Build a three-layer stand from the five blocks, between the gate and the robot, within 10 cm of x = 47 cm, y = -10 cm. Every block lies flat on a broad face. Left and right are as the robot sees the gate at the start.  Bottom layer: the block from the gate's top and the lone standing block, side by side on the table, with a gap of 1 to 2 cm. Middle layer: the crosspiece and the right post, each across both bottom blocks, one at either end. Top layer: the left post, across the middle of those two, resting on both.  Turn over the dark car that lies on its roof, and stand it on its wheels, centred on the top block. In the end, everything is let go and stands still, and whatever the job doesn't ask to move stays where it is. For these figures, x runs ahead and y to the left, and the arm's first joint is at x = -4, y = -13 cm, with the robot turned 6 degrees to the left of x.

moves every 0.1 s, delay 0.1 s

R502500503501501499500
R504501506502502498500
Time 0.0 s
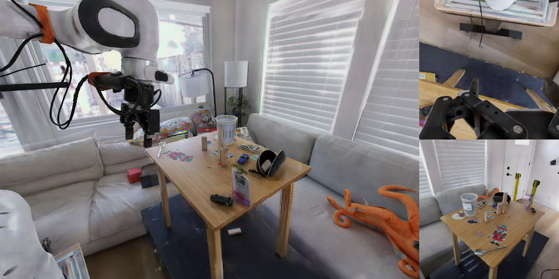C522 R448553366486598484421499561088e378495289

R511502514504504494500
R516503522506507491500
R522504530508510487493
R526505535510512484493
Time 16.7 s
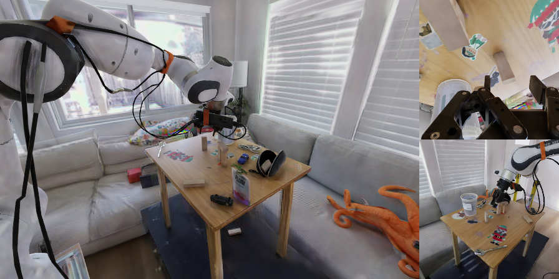C522 R494575446483587546402482498058e424497330

R497500501510488491500
R497499501510488491500
R497500502510488492500
R498500502511488491500
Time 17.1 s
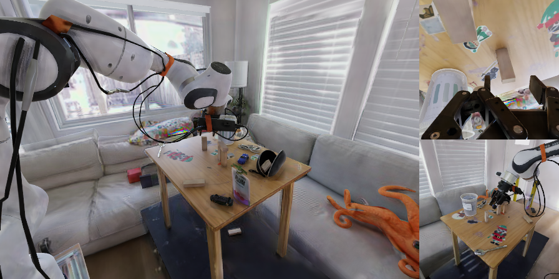C522 R494576447484583553402490485058e423496329

R498499501509490493500
R498498500507493494500
R497496499504496496500
R497495499503497497500
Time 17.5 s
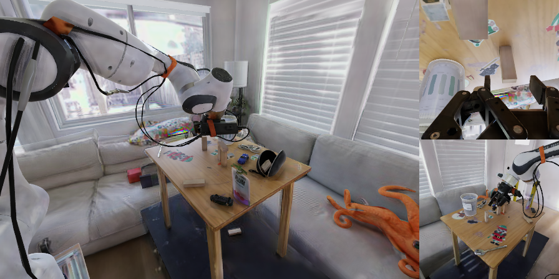C522 R495578448484580558403498476058e423496328

R496495498502498498500
R497494498
R497495497
R498495497
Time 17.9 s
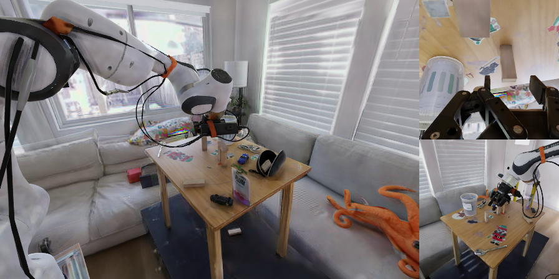C522 R494577449484579559403499475058e423496328

R498497498
R499498499
hold
hold
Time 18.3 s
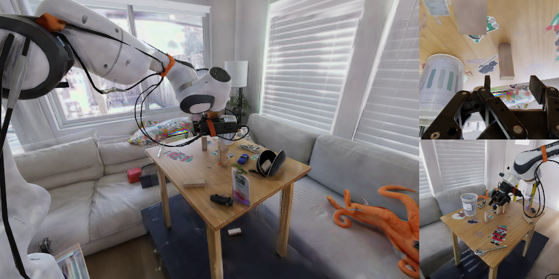C522 R494576448484579560403500474058e422495328

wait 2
R500504503
R499506505
R498514510
R497519514
R497520515
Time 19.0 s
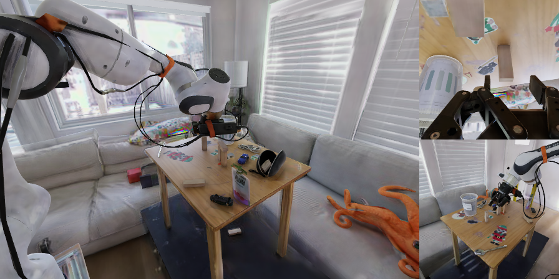C522 R493577448485579560403501475058e422496328

R498521516
R499518515
R499516514500501501500
R499513513
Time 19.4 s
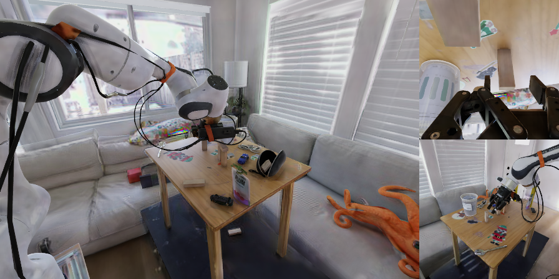C522 R492583451485579560403500475058e424497329

R499512513
R499510512
R499510512
R499510512
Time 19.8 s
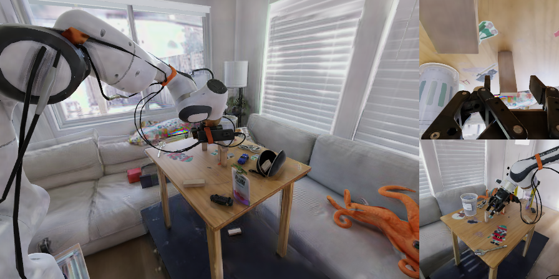C522 R492585452485579560403500475058e425497330

R499509510
R500507509
R500505508
R500504507
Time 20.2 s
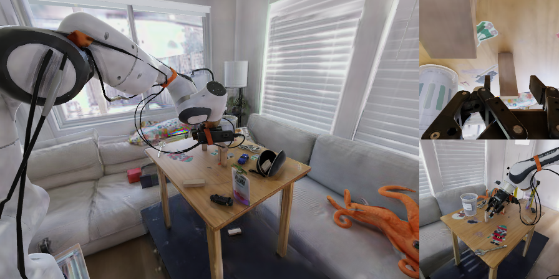C522 R491587453485579560403500475058e426498331

R500503507
R500503507
R500503507
R502502505
R503501503
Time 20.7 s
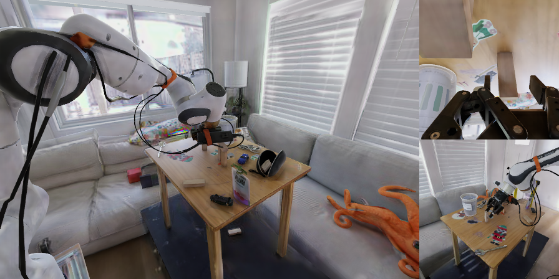C522 R491588455484579560403500475058e427498331

R504499501
R503499500
hold
hold
